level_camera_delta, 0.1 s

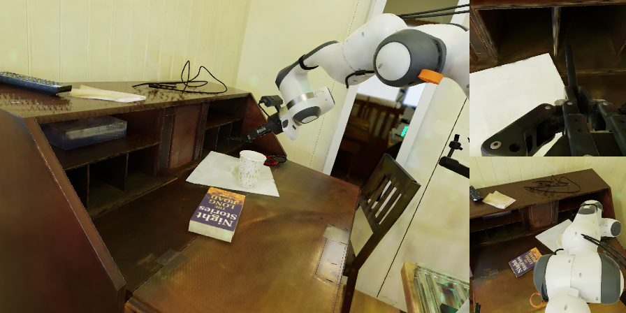R 108 316 1110, -68 65 33, 47 4 88, 12. Camera 410, 6 34 94, 98 -19 0

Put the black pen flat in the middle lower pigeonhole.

R473534537508501506488
